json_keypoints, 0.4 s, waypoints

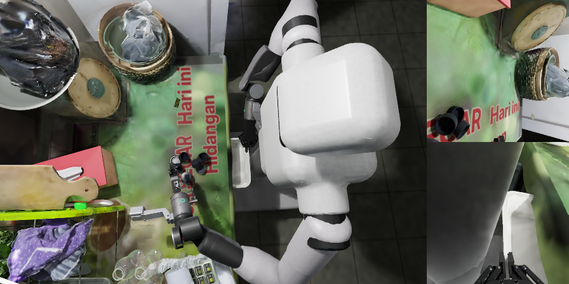R 77 -43 -46, 10 86 -50, 98 0 19, 3. L 373 33 151, 22 -80 -55, 7 -55 83, 0. Camera 234 142 1041, -1 -21 -98, -100 5 0
{"right": {"points": [65.0, -146.4, 13.8, 65.3, -42.8, -47.9, 87.9, -42.8, -43.5]}, "left": {"points": [346.8, 129.7, 217.1, 374.1, 27.7, 159.2, 372.7, 38.8, 142.6]}}

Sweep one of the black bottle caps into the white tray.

{"right": {"points": [70.6, -142.0, 14.6, 68.7, -38.4, -46.8, 88.3, -37.7, -43.0]}, "left": {"points": [349.2, 126.8, 212.3, 373.6, 23.6, 155.3, 371.6, 34.3, 138.6]}}
